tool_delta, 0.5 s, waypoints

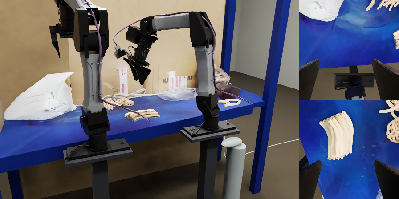R -53 285 1148, -40 90 -15, -32 1 95, 87. L -317 149 1046, -17 88 45, 93 -1 36, 87. Camera 455, 0 32 95, 100 0 0

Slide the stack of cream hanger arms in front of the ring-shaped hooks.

done
